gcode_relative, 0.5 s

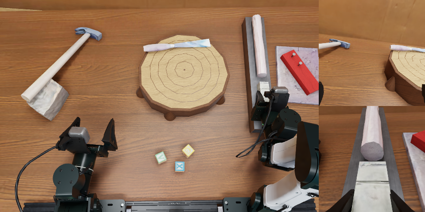R 358 -310 67, 93 -5 -35, -6 -100 0, 30. L 239 221 179, 98 -15 -11, -13 -97 19, 98. Camera 32 38 900, 33 0 -94, -2 -100 -1

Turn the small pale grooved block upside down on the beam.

T1 G91 G1 X-0.5 Y-1.1 Z27.6 A0.5 B7.8 C-0.1 S17.7
